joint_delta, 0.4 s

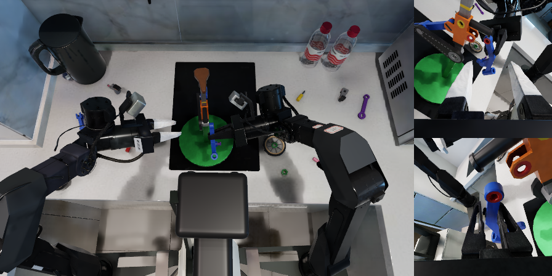R joints 22 105 -68 -1 68 -2, 322 -40 219, -14 98 -17, 67 -3 -74, 13. L joints -25 87 -59 -10 -45 -2, 329 65 277, 21 -93 -31, -79 -35 50, 39. Camera 74 -20 929, 32 0 -95, -4 -100 -1

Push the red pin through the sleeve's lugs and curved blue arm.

R516529487440514494487 L500501500500500500499
